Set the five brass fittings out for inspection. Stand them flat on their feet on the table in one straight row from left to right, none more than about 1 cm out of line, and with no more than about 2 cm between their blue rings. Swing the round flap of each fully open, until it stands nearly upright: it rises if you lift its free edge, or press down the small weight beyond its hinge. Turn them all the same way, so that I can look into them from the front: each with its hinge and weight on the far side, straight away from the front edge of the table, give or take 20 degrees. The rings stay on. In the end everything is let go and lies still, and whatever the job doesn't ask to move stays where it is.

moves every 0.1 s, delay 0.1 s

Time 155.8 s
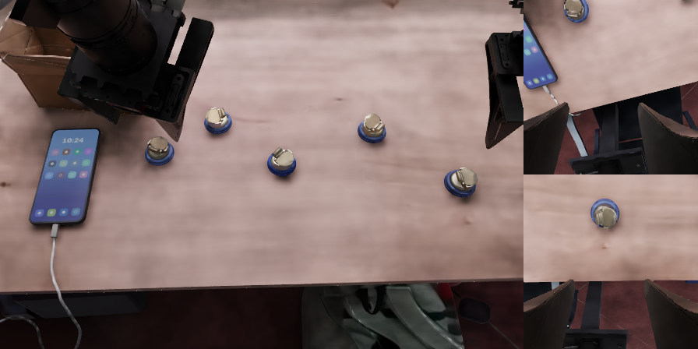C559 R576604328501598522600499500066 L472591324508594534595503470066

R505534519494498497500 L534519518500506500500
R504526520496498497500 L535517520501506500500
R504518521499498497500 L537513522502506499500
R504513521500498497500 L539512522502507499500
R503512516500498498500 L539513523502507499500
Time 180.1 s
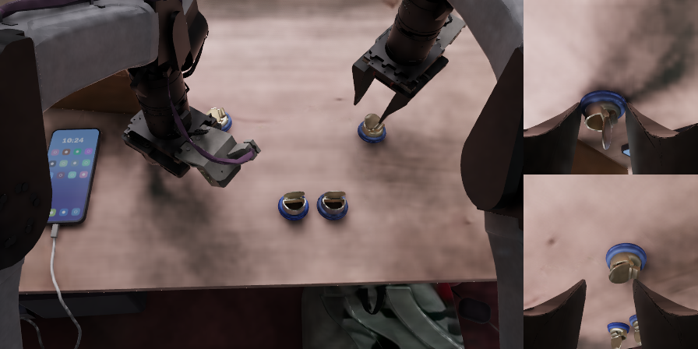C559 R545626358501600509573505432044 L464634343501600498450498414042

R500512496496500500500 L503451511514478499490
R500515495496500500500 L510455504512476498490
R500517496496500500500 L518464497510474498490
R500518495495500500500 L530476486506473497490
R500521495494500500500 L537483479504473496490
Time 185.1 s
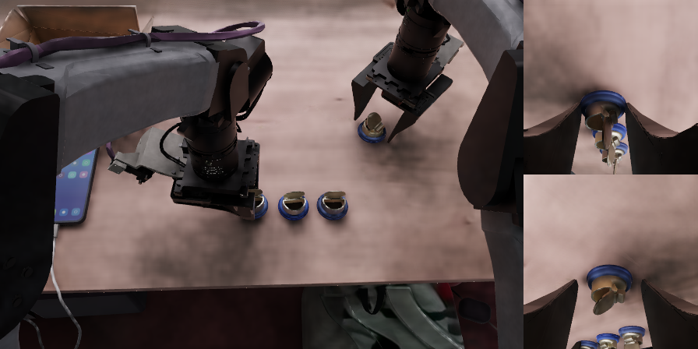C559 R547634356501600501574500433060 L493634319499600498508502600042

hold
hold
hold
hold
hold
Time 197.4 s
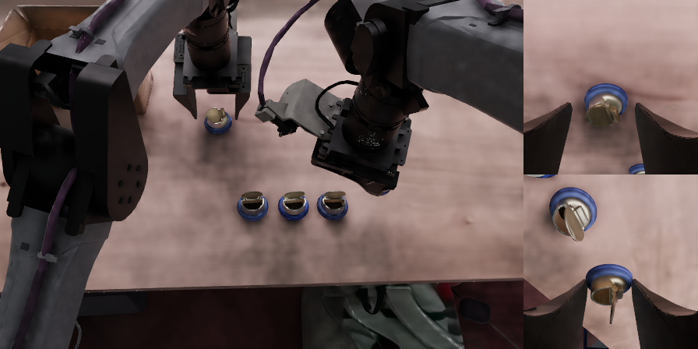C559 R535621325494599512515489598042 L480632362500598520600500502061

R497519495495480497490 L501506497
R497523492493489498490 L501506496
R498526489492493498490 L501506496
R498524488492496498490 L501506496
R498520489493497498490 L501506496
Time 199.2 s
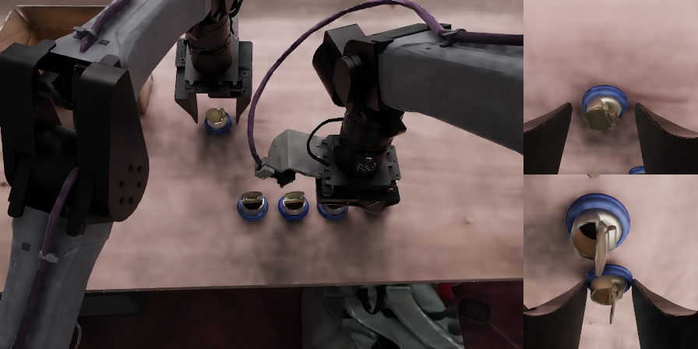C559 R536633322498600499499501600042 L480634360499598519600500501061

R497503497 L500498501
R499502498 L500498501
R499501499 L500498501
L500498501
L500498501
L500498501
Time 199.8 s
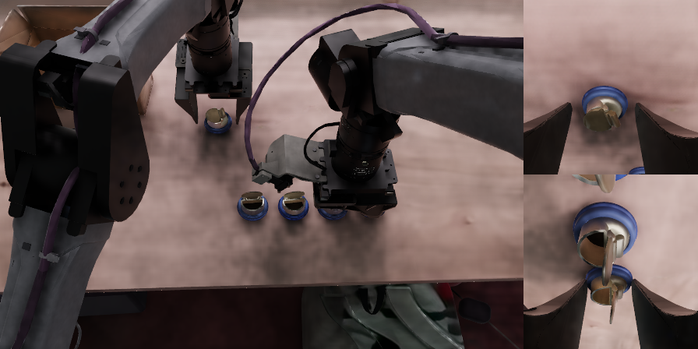C559 R535634321497600498498502600042 L480634360499598518600500502061

L500498501
L500498501
L500498501
L500498501
L500498501
L500498501
L500498501
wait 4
L500492501501500500512
L500485503503500499512
L501477503504500498507
L501470502506500498500
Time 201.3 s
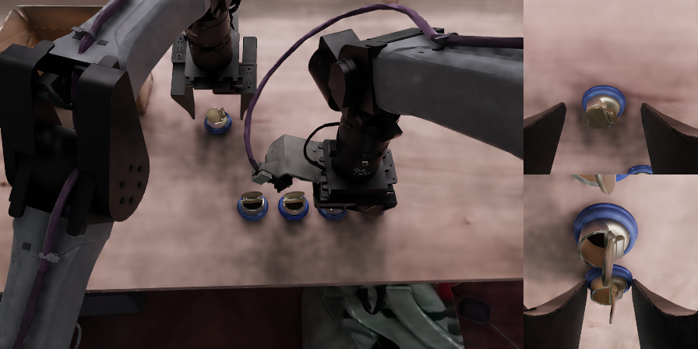C559 R535634321497600498498502600042 L481632361500598520600500502072

L501462503508500498494
L501456504509500497494
L493466503506500498500
L487481501503500499500
L487490500
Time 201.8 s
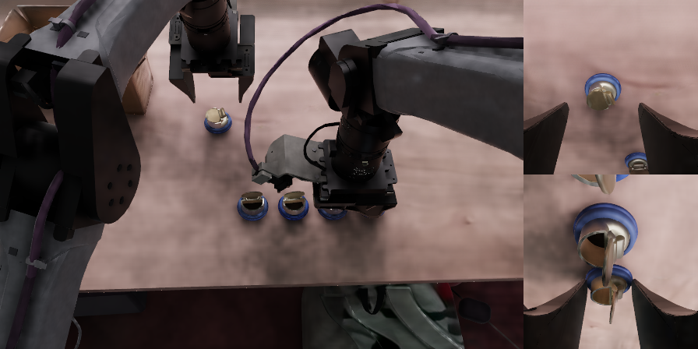C559 R535634321497600498498502600042 L481623363502596527600498501067

L488496499
L488499497499501500500
L490501495497501501500
L491502495497501501500
L492505496497501501500
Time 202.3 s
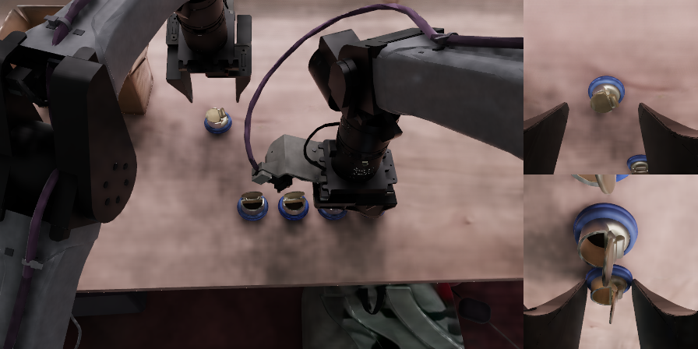C559 R535634321497600498498502600042 L480624363502596526600498502067

L492507498
L492509497497501501500
L492509497497501501500
L492509497497501501500
L492509497497501501500
L492509497497501501500
L492509497497501501500
L493509497497501501500
L494509497497500500500
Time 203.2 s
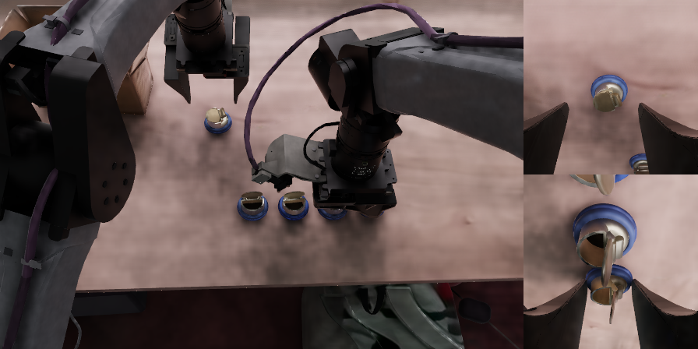C559 R535634321497600498498502600042 L478625363501597525600499501067

L498507497
L500505498
L501503499
L501502499
L501502499
L501502499
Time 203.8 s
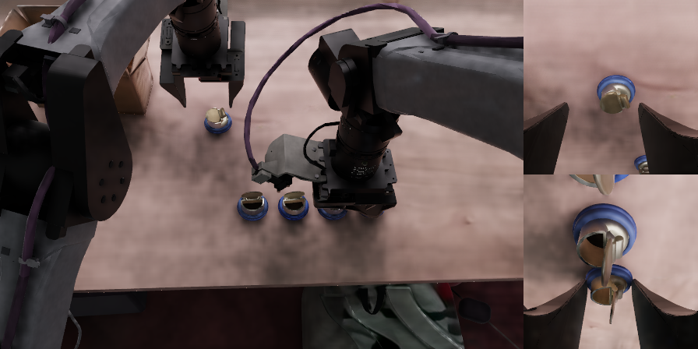C559 R535634321497600498498502600042 L477626362501597524600499501067

hold
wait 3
R500500500500500500517 L500501500500500500476
R500501500500500500517 L500502500499500501476
R500495501501500500522 L500503499499500501488
R500490502503500501509 L500503500
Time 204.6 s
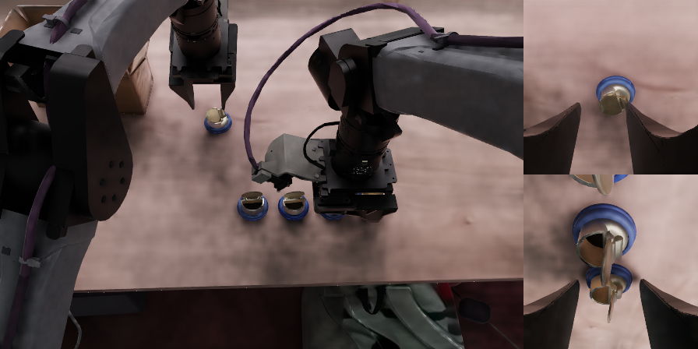C559 R535634321497600498498502600061 L477628362500597522600499501043

R498477506507500502505 L501500501
R497465508511500504500 L500502501500500500500
R497455510515503505500 L500504499
R497451510516506505500 L500505499499500501500
R509460501511509503500 L499507498498500501500
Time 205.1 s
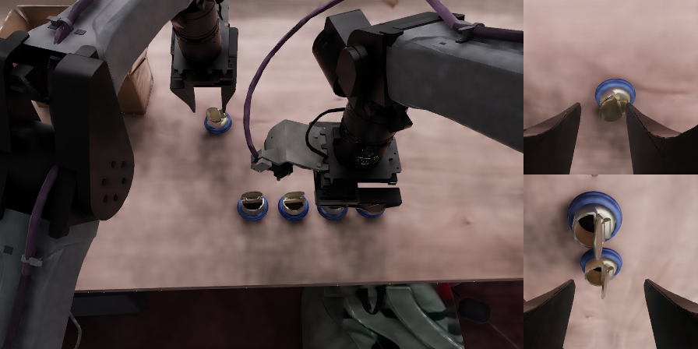C559 R534624324493599509499491600066 L478629362501597523600498501043

R520469495508511501500 L499508498497500502500
R531472490506512499500 L499509498497500502500
R541473485505512498500 L499510499
R541477482504511497500 L499510498
R540479480504510497500 L499509498
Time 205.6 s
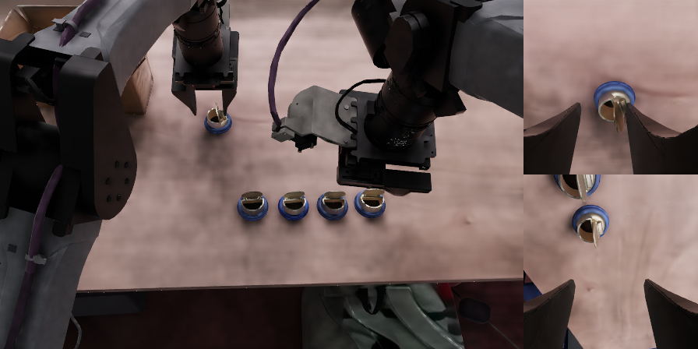C559 R543613322494598518511483598066 L478630362501598521600498501043

R541480480504510497500 L499509497497500502500
R540481480503509497500 L498510497497500502500
R535483483503508497500 L499497500500500501500
R530486484503508497500 L500485502503500500500
R521493486501505498500 L499485502503500500500
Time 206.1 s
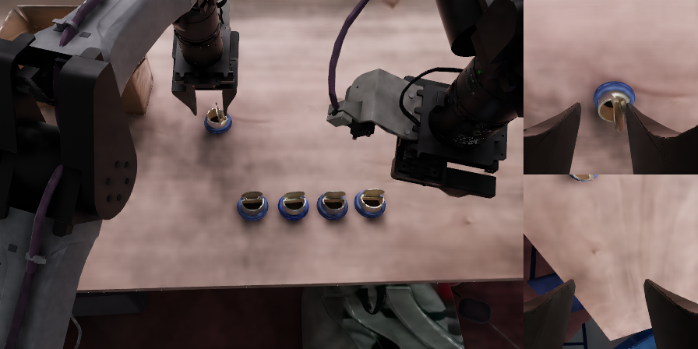C559 R556605319498597524523477595066 L478630362501598521600498501043

R516496487500504498500 L507484501503500500500
R513498488500503498500 L514483501504501500500
R511498489500503498500 L513486501503501500529
R509498490 L511489502503500500529
R507499490 L509495502502500500514
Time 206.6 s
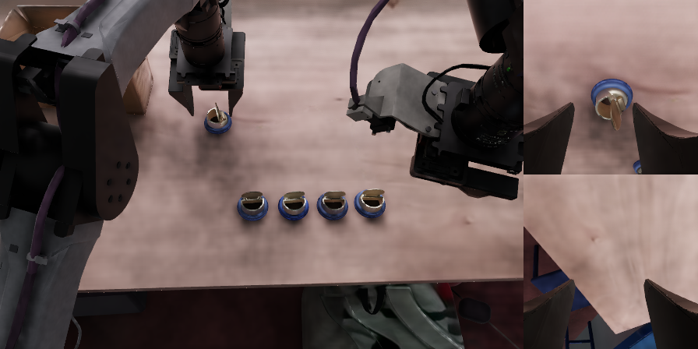C559 R559603318499597525525476594066 L479629361502598521600498500072

R507500490 L506501502
R507500490 L506504502500499501500
R505499493 L505504500
R503500496 L505506499499499501490
R502501498 L505501500500499501490
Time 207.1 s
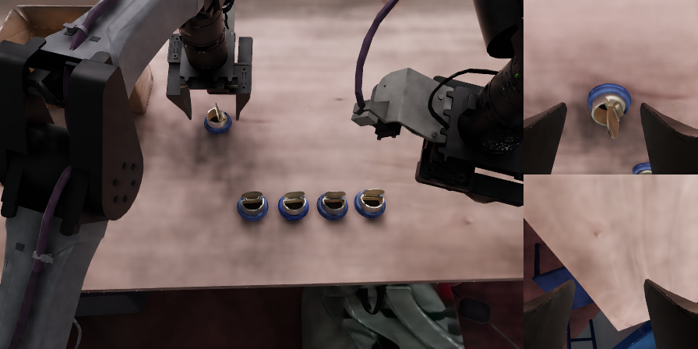C559 R560603316500597525526476593066 L479633361501598519600499500067

R501501498 L505501500500500501494
L505504500
L505501501
L505497501
L505497501
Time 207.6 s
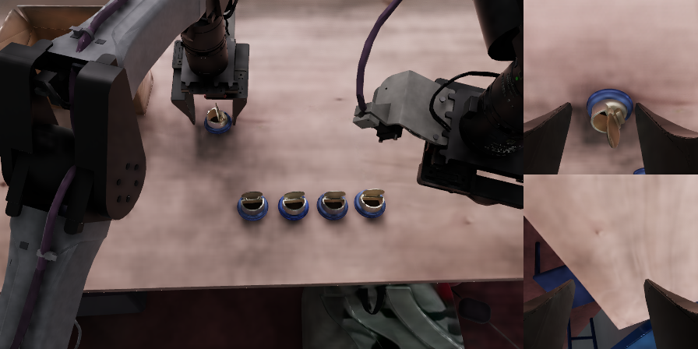C559 R560603315500597525526476593066 L479634361500598518600499500061

L505497501
L505497501
L505497501
L505497501
L505497501
L504497501
L504497501
L500497502
L497497503
L497497503
L497497503
L500496503
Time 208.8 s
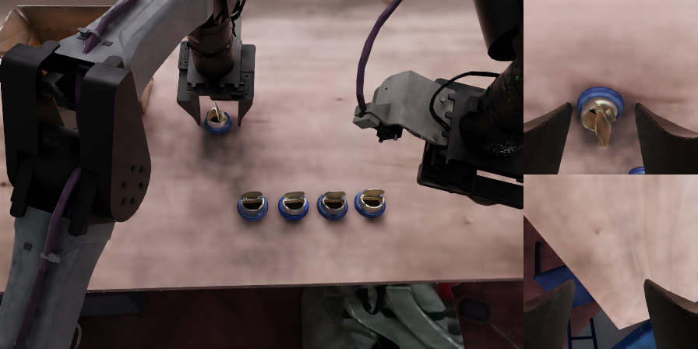C559 R560603315500597525526476593066 L481634360500598518600500500061

L503494502
L503496500
L502501498
L502504497498500500460
L502504496497500500460
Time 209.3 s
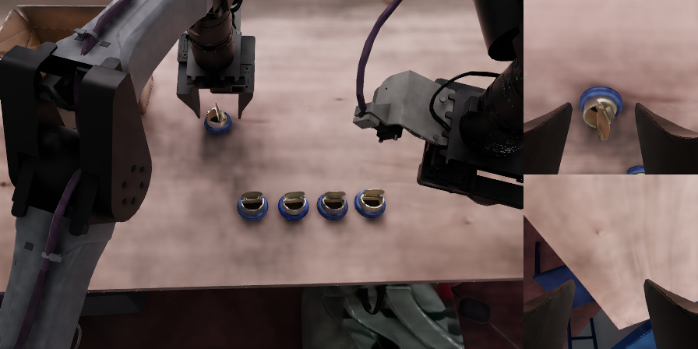C559 R560603315500597525526476593066 L481632362500598520600500501037

L502503496498500500478
L502502497498500500490
L502491499501501499490
L503480501504501498490
L504466503507501497490
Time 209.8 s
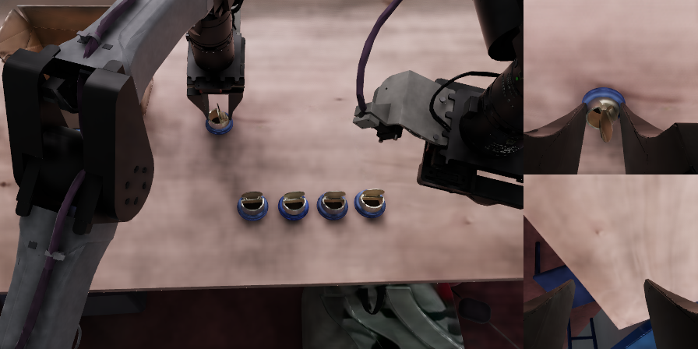C559 R560603315500597525526476593066 L481632362500598520600500501032

L504453504509501497490
L504454504509478490490
L504458504508455484490
L502465502505436479490
L500475499501427477490
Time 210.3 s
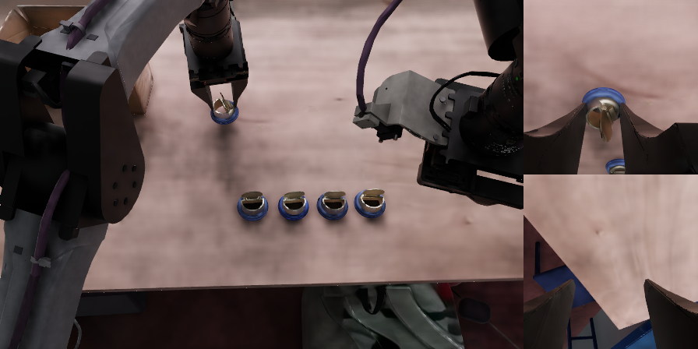C559 R560603315500597525526476593066 L484625361501597526591488539032

L496481489500439482490
L495482479499453487490
L496479468500467493490
L497476463501474497490
L496478467502480499490
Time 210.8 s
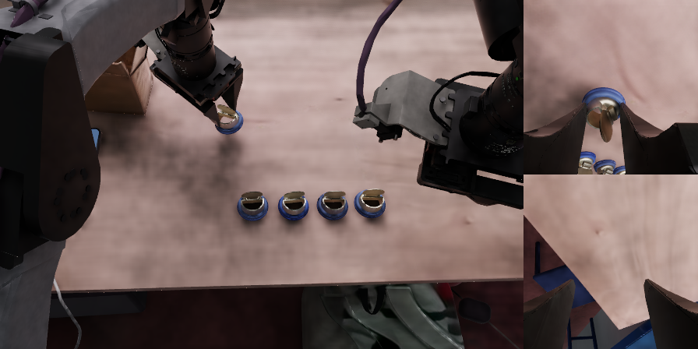C559 R560603315500597525526476593066 L482625350497598521557485581032

L499481465502482500490
L498485462502483501490
L497486465501485501490
L497485465502484501490
L496486462502483501490
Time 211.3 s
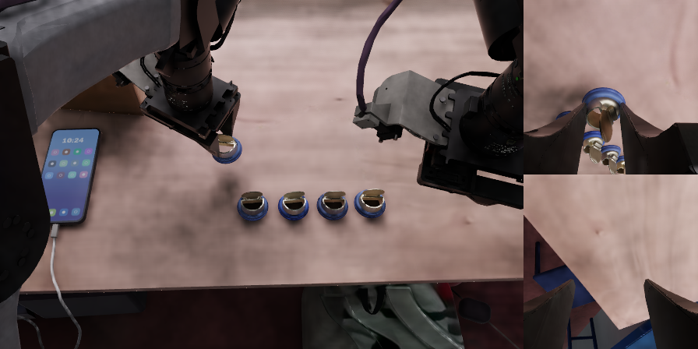C559 R560603315500597525526476593066 L482623336491598518543488589032

L496487464502485501490
L497487468503483501490
L496489468503481501490
L494502475500485502490
L493511484497490503490
